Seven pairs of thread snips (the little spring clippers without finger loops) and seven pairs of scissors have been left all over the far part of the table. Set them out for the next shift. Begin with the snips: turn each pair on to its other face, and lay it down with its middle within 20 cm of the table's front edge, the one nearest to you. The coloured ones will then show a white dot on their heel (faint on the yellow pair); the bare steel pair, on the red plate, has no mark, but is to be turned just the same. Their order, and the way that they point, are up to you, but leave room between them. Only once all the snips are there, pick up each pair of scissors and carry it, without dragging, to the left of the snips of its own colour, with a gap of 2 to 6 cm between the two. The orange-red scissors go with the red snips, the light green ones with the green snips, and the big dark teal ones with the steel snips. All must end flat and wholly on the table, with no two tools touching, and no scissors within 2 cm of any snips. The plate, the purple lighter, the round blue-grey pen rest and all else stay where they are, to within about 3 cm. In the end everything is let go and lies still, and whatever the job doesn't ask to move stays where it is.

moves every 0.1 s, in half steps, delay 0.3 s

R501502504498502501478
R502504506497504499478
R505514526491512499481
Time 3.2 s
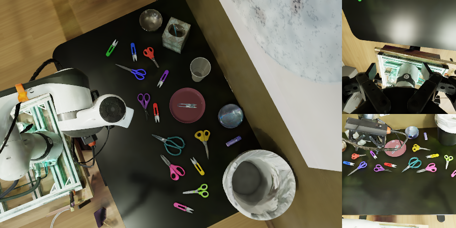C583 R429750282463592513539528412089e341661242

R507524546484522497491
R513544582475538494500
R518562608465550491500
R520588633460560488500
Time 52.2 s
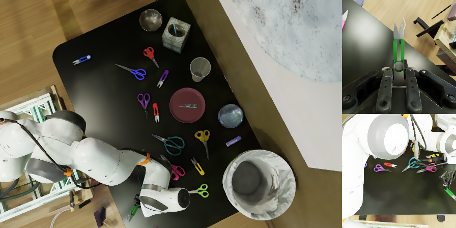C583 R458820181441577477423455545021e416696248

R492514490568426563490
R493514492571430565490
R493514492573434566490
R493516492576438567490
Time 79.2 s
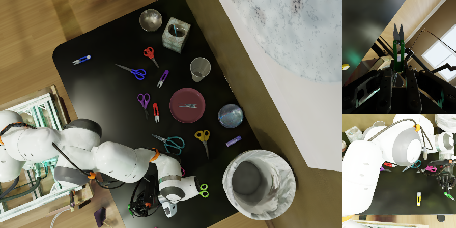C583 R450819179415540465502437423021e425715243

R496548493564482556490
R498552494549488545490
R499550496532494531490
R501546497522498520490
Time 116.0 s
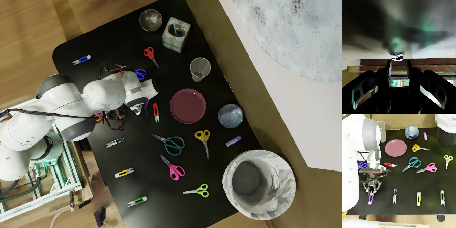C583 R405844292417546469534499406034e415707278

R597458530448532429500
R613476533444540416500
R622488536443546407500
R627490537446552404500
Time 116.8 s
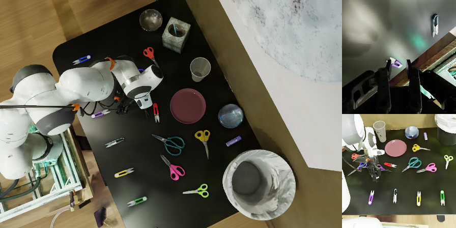C583 R432835294442573463486447417034e404693282

R629484543477568400500
R625492544484568402500
R619498544489566405500
R601516544496556419500
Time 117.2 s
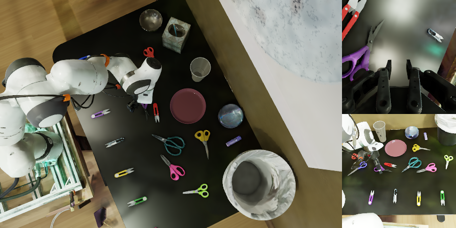C583 R452836296468586459436449443034e398691288

R588532542500548430500
R566544539502532449500
R551546538504520463500
R539538540504508475500
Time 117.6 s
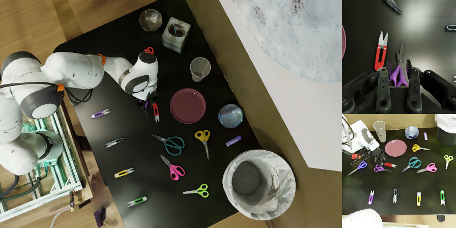C583 R468836297494590457406480473034e395692293

R533526540505502484500
R529508541506500487500
R528498543507498489500
R524490545508498491500
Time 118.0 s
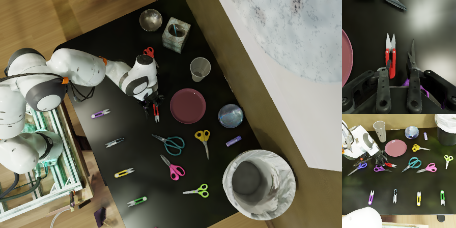C583 R472844297502590455401495485034e395698299

R521488543508498491500
R519490542508498491500
R519490542508498491500
R514492535506498494500
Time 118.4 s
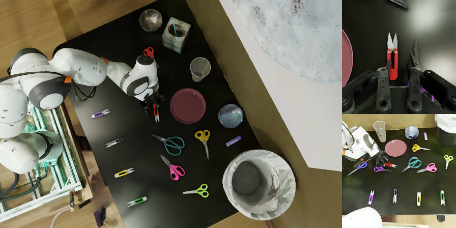C583 R473846297503589455401496486034e396700300

R508494525505498496500
R502498512
hold
hold
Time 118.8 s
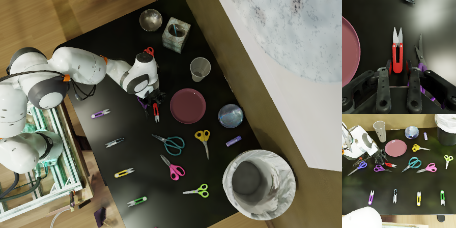C583 R475845301506590457401499485034e395700300

R497502499
R496502499
R496502499
R496502499
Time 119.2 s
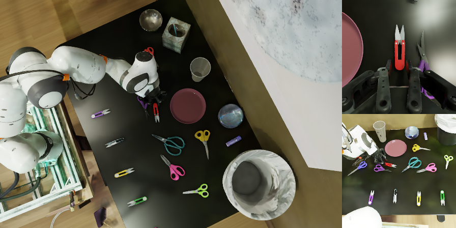C583 R476845302507590458401501485034e395700301

R497502499
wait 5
R498500501
hold
hold
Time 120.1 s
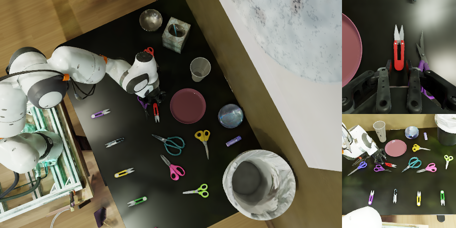C583 R476845302507591458401500485034e395700301

R498502501
R498506501
R498510501
R500514500
R500518500
R500518500
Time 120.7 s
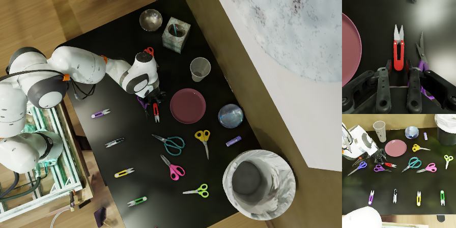C583 R475845302507591458401500484034e395700301

R503518501
R503516501
R505512502
R505508502
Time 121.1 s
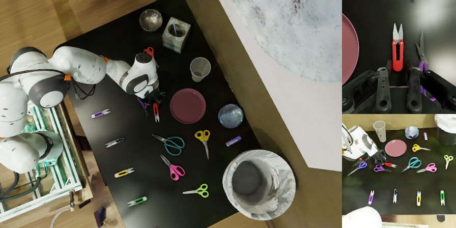C583 R475847302507591458401500484034e395701301

R506506504
R506504504
R506504504
R508504504
